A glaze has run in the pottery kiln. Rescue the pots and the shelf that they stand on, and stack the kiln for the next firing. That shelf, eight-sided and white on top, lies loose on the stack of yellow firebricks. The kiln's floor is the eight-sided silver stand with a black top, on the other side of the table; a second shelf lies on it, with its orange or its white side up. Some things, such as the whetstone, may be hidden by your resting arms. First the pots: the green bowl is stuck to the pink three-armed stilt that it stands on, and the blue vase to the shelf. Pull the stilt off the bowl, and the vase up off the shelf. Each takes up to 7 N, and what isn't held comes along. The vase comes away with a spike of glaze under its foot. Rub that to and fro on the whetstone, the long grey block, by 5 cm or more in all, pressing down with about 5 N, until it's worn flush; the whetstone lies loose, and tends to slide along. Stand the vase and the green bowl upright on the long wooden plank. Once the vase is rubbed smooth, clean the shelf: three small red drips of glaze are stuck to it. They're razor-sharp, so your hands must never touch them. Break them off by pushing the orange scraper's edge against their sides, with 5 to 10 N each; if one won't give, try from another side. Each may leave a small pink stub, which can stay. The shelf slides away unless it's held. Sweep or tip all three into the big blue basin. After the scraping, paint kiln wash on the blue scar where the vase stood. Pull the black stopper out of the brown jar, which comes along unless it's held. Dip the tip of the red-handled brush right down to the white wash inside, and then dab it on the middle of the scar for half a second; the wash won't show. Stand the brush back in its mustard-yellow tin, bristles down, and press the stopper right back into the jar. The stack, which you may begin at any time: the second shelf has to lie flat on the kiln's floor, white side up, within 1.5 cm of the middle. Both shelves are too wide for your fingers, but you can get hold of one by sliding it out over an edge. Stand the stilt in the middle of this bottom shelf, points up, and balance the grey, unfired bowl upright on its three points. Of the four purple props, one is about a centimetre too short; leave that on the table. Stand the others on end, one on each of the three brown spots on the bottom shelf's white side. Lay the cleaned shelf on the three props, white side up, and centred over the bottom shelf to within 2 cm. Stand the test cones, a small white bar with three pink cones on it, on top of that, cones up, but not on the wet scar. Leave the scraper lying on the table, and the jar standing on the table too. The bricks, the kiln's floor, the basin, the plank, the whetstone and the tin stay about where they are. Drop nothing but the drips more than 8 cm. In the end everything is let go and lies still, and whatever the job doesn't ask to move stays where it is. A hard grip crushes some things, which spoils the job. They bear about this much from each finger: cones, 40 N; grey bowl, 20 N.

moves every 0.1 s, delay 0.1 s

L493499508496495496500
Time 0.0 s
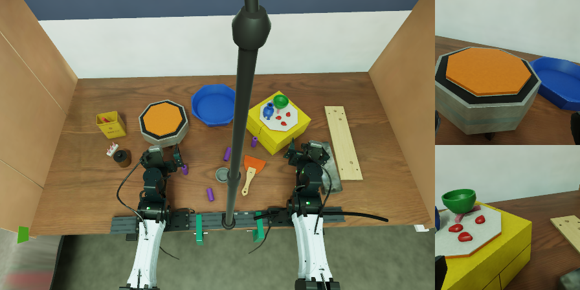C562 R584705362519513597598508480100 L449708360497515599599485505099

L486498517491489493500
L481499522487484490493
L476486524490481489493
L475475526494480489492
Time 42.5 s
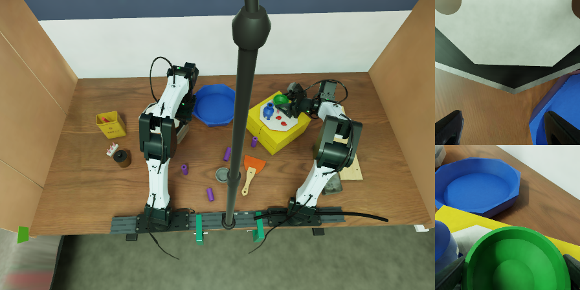C562 R567711415426544550556501583066 L467716398492600501517500599061

R500500500500500501483
hold
hold
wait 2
R500485501502500500490 L503498498504507500500
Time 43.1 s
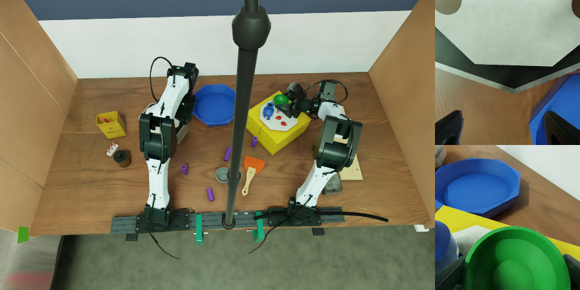C562 R567711415425544550556500583066 L467716398492600501517500599061

R501470502504500499490 L506496495507514500500
R501469503504500499490 L505495492506514500500
R502459504506500498490 L505488490508517500495
R502448505508500497490 L505486494511520499495
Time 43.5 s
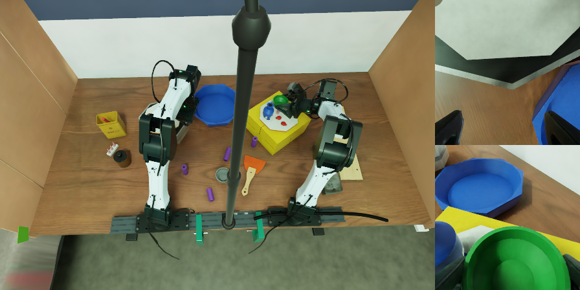C562 R567710414425545548556505583066 L470717399494599508528494596059

R502439505510500497490 L506487492511523499495
R502434504511500497490 L507488491511525500500
R496434501509494497490 L508490491511526500500
R491435499507489498490 L510490490511526499500
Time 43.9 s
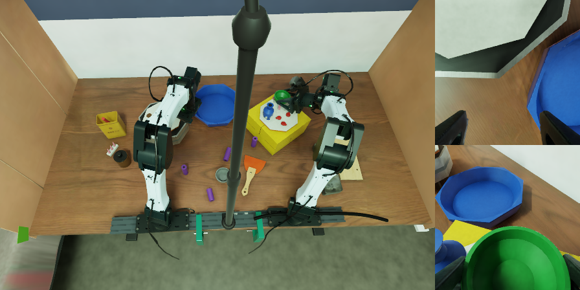C562 R567700414424546545555509583066 L472714399498597523548481586055

R482438497511484497490 L510491490511526499500
R474449494513482498490 L512491490511527498500
R479467495513486498490 L509493490507520498500
R476472492513487499490 L509494489505518498495
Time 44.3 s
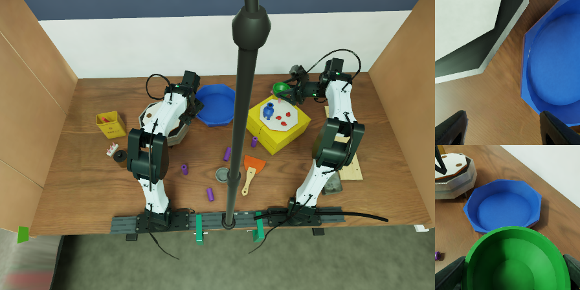C562 R560686411418546535543508590066 L475712399504594534565472570055

R471474487511487499490 L509495491506518498495
R464473483510485500490 L509494491507518498500
R461475480510484500490 L509493491508519498500
R462478479510484501490 L508492491508519497500
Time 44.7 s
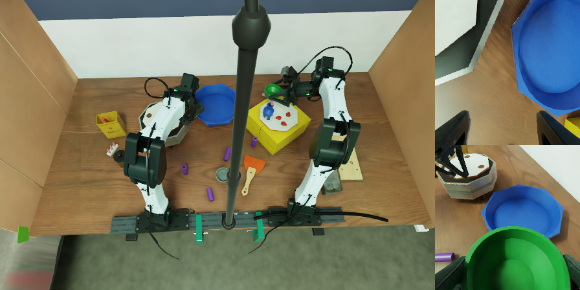C562 R550685406415546523530508595066 L476712399509591540575467558050

R462481477510485501490 L508493491508519497500
R474480484510489501490 L506495491506514497500
R474484482508489501490 L505495492506514498500
R471488478507488502490 L504494493507515498500
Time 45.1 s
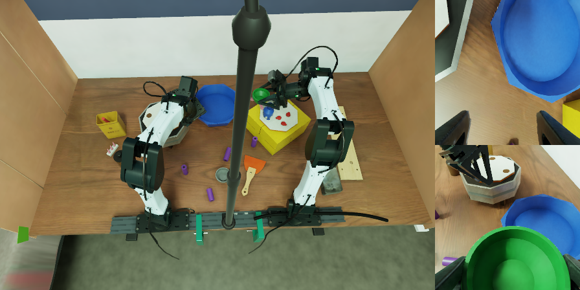C562 R540686401412546513517505598066 L479711398516588544582463544050

R464491476506486502490 L503493493508516497500
R462493474506485502490 L503493493508517497494
R462494475506485503490 L504493492509518497494
R465496476506485503490 L506493492509518497500
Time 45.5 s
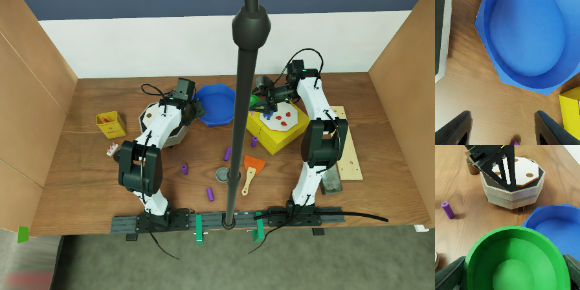C562 R528688394411546500502505600066 L481709398524585548587459529045

R477493483505490503490 L508492491510521497500
R489490491505495503490 L509491491511523497500
R498490496504498503490 L510491490512525497500
R499489497503499503490 L512491490513526497500
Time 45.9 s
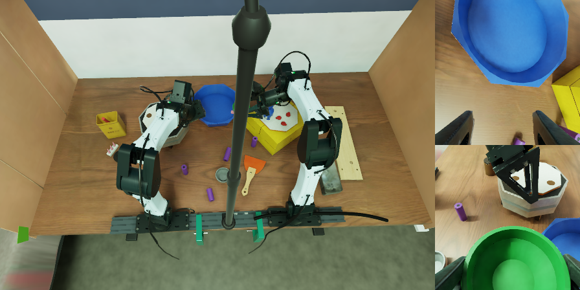C562 R522689390411546493494504600066 L483708398535579550590456508045

R499489497503499503490 L512490489514527497495
R499489497503499502490 L512490489514528497495
R499489497503499502490 L512491489513528497495
R500490498503499502490 L513492489513528497500
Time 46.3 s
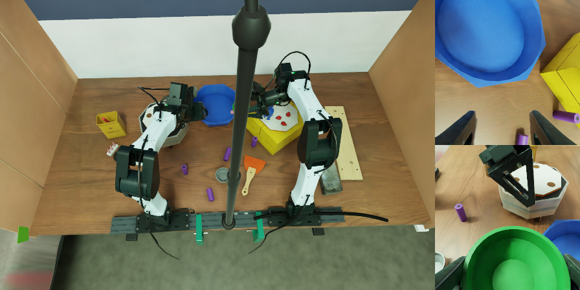C562 R522689390411545493494503600066 L486706398547573549588456481039

R500491499 L514495490513528497500
R500492500 L514498491513529496500
R500492500 L514496494513529496500
R501493500 L514492496515528496500
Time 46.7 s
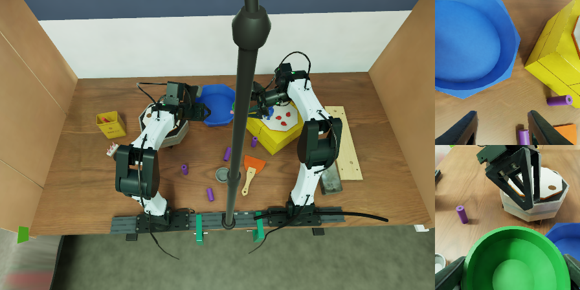C562 R522688390410544493493502600066 L490705397560567544579458455038

R501494501 L515485496517528496495
R500496501 L514479497518528495495
R500498501 L513479497518529495495
L513482496517529495500
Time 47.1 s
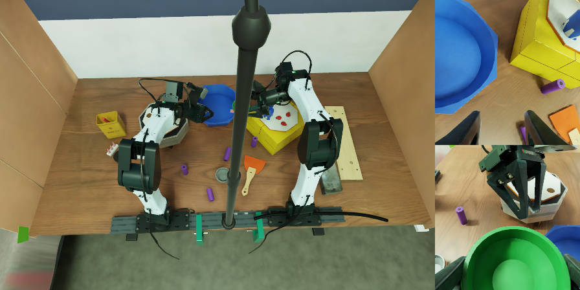C562 R522687390410544493493500600066 L494704396571562535564464432032

L513483495518529494500
L513482496519528493500
L512481496519528493500
L512481496519528493500
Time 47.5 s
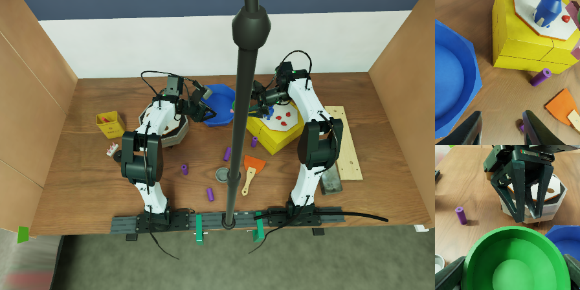C562 R522686390410544493493500600066 L498702395580557519541472413031

L513481495520528493500
L514481495521527492500
L512483496518521492500
L511483497516519492500
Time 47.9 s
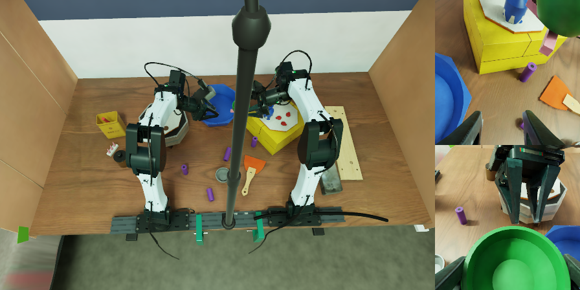C562 R522686390410544493493500600066 L500700394584554509522482404031

L511484495514518492500
L512484496514519492500
L511486496512515492500
L511485497514516492500
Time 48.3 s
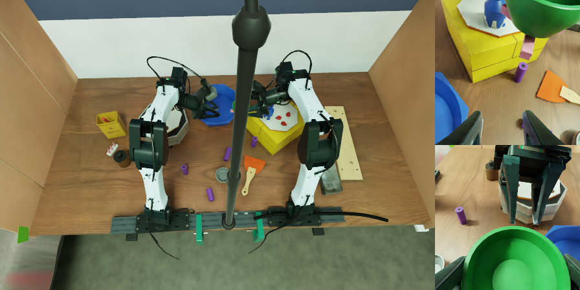C562 R522686390410544493493500600066 L502699393585553500507488401031

L511484496513517492500
L511485497514517492500
L509488500512513491500
L506489500509508492500
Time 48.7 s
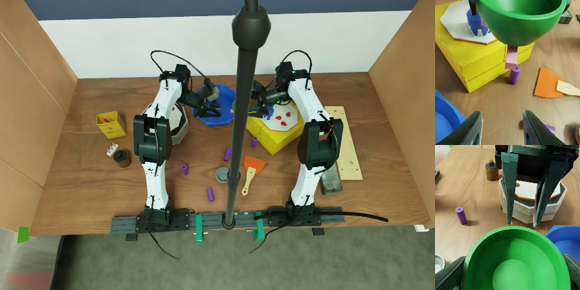C562 R522686390410544493493500600066 L504697392585552491492496400031

L505489500507504492500
L505489499504503493500
L505489498502502493500
L505490499502502493500
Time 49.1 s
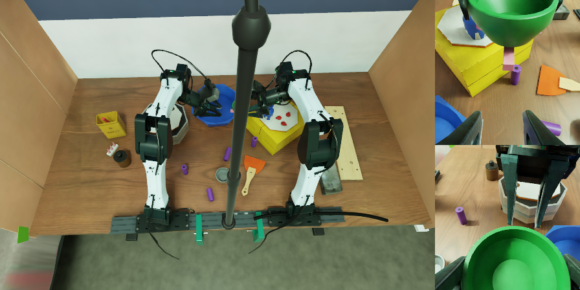C562 R522686390410544493493500600066 L504697393585551491489500401031

L504491499501501494500
L503493499501501496500
L501496499
L500497500
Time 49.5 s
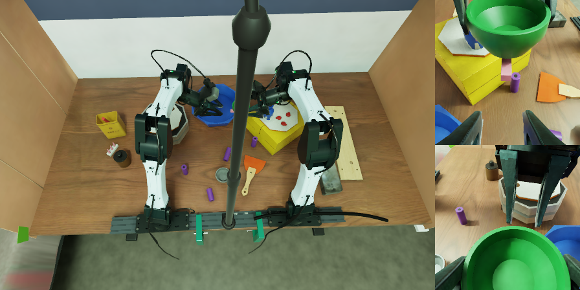C562 R522686390410544493493500600066 L505695392588547490488501401031

L500499500
hold
hold
L507500500
L514500499
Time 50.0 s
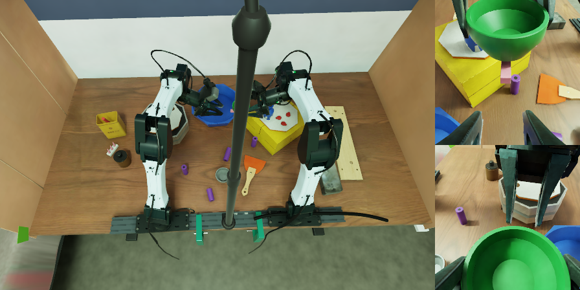C562 R522686390410544493493500600066 L506695392588546490488503401031

L514500498499500500500
L513501495496500501500
L510501496496500501500
L510501497497500501500
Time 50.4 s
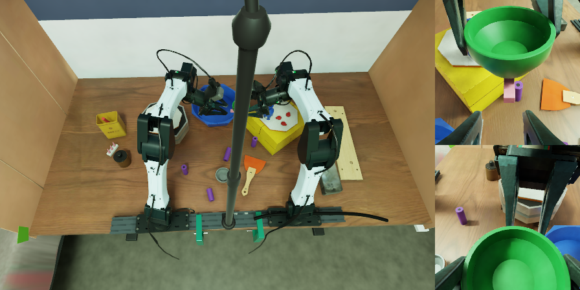C562 R522686390410544493493500600066 L511695392588546489486503401031

L509501499
L508501500
L508501500
L506502499498498501500
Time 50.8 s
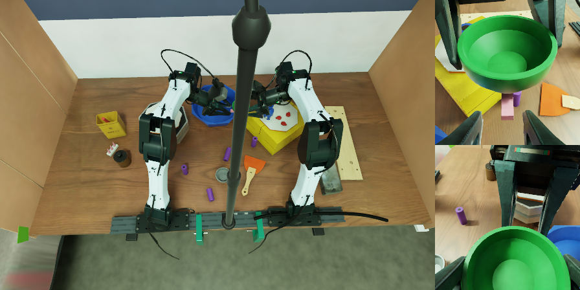C562 R522686390410544493493500600066 L514694392588546488485504401031

L504502498497498501495
L503503497496498502495
L502503496497499502493
L503503496497499502495
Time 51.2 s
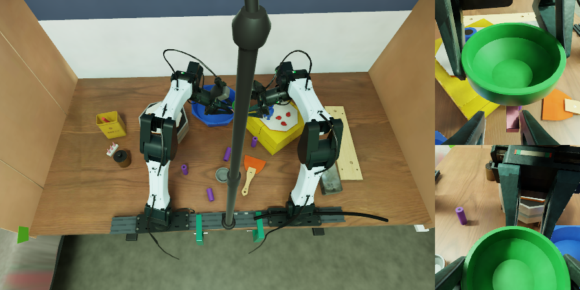C562 R522686390410544493493500600066 L516694392588545488486503401024

L501503497
L500503498
L499503498
L499503498
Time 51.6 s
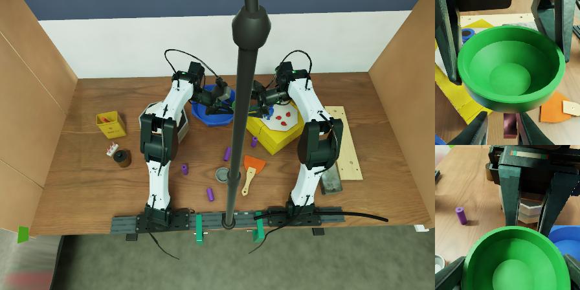C562 R522686390410544493493500600066 L516694392588545488486502401022

L499503498
L499503498
L498503498
L499502498
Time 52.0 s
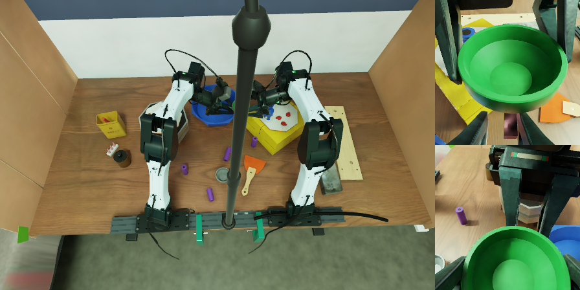C562 R522686390410544493493500600066 L516695392588546488486501401022

L499501498
hold
L499497499
L500497500
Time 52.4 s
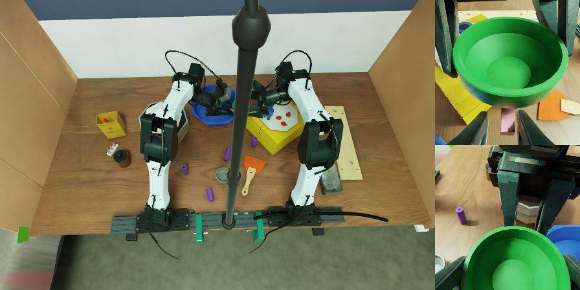C562 R522686390410544493493500600066 L516695391588547488487500401022

hold
hold
hold
L500500501501500500478
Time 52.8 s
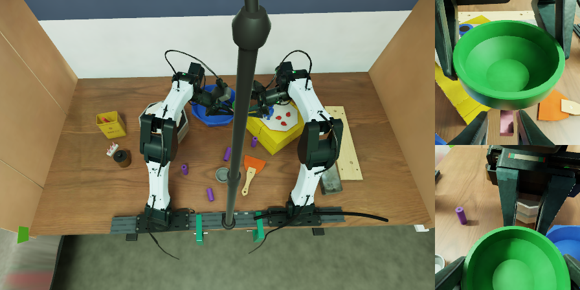C562 R522686390410544493493500600066 L516695391588547488487500401022

L500500501501500500478
L500500501501500500492
L500500501501500500493
L500500501501500500493
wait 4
R500495499
R500488499
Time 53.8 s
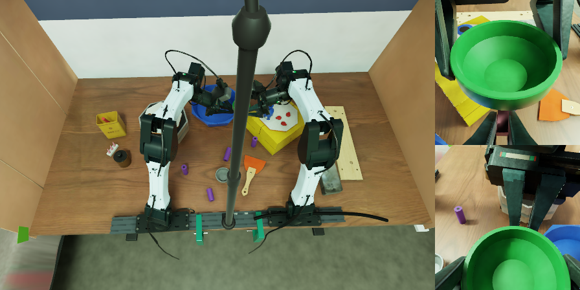C562 R522686390411544494493500600066 L516695391588547488486501401008

R499483500
R499481501 L499504501
R498480501 L498508501
R497477502501499504490 L497511502
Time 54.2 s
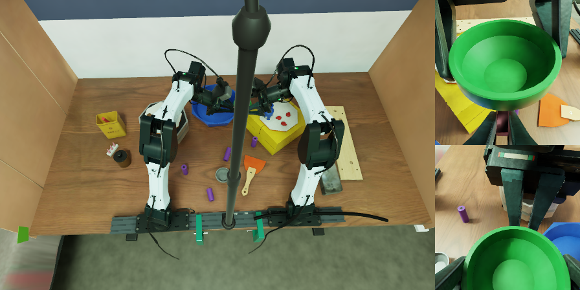C562 R523682389412548494494502600066 L518691390590543488485503401008

R496481503502499505490 L497513503499499504493
R495485505503499506490 L495515504499499505493
R495487505503499507490 L495517504499498506493
R495487504502499507490 L495518505499498506493
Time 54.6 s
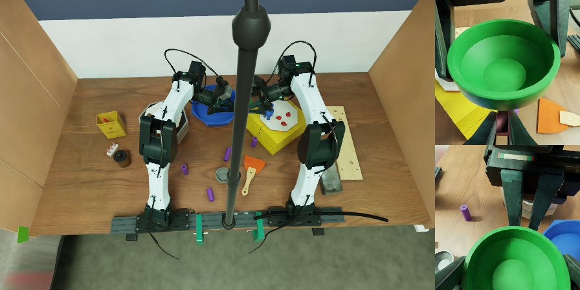C562 R523681389414550493494503600066 L518690390590541487484503401008

R495487504502499507490 L495517504498498506493
R495487504502499507490 L495517504498498506493
R495487503502499507490 L495517504498498506493
R495487502502499507490 L496516504498499505493
R497495501501499505490 L498510502497499502493
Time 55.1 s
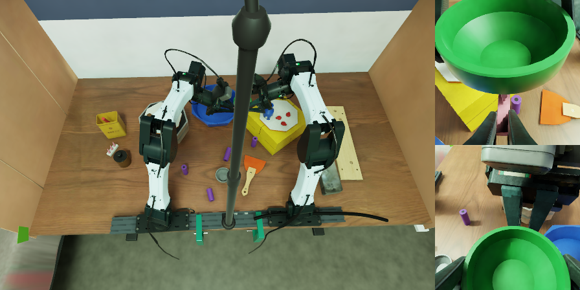C562 R521675390409542494493499600066 L516698392585551489487501401008

R501509500 L502493498498501495493
R503514500498501496490 L505482496499501492493
R503515500498501495490 L505481496500501492493
R503514499497501495490 L505482496500501492493
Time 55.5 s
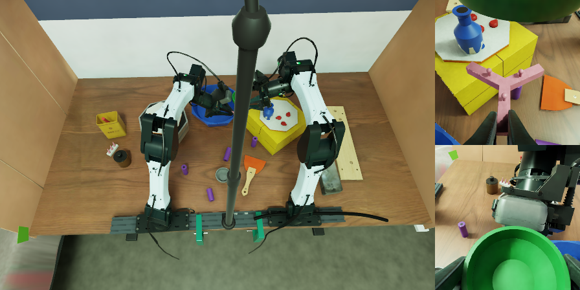C562 R521675390409540493492499600066 L515699392585552489487500401008

R503510500498501495490 L504483496500501493493
R502507500499501496490 L503485496500501495493
R502505500 L502488497500501497493
R501503499 L501491498
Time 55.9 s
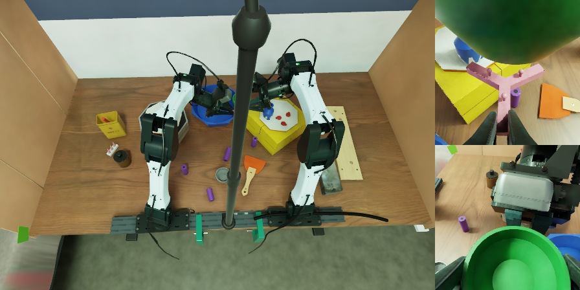C562 R522677390410544494493500600066 L516697391587547488486500401008

L500493499
L500494501
L500495501
R500498500 L500497502
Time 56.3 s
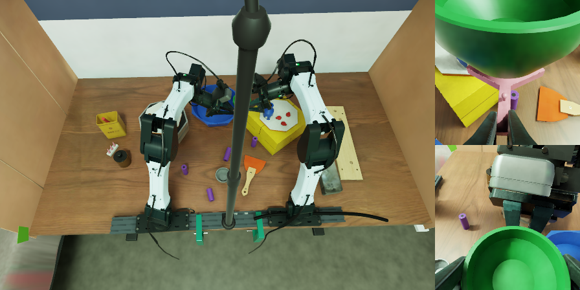C562 R522678390411545493493501600066 L517696391588546487486500401008

R500498500 L500497502
R500498500 L500498502
R500498500
hold
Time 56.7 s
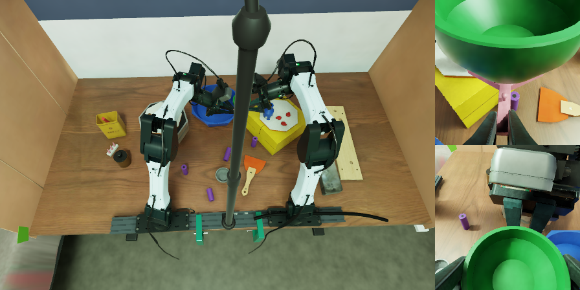C562 R522678390411545493493501600066 L517694391588546488486501401008

R499498500 L500502501
R499498500 L500502501
L500502501
L500502500
L500503500
L500503500
R515499501500504501490 L486505502500496501493
R530499503500508501490 L472508504500492501493
R541500504500510501490 L460510504499489501493
